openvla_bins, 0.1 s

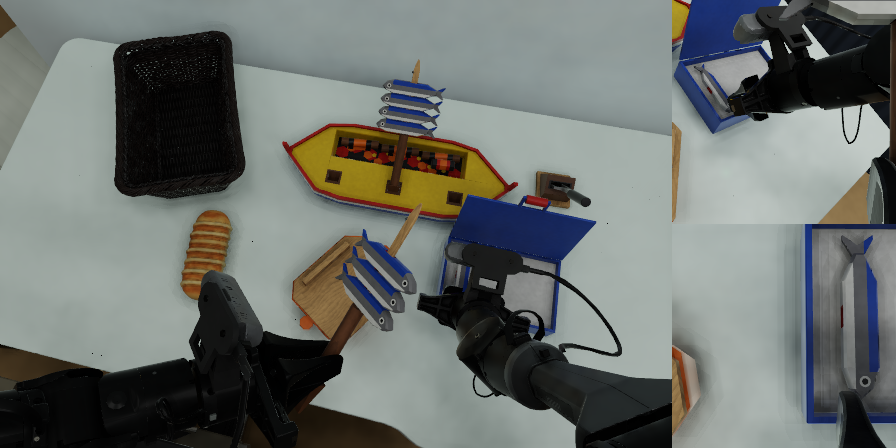R 187 112 763, 10 -7 99, 97 22 -8, 30. L -11 130 505, 87 -11 48, 47 48 -74, 14. Camera 823, 0 -37 -93

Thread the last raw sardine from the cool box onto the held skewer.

128 128 128 128 128 127 81 128 128 128 128 128 128 0
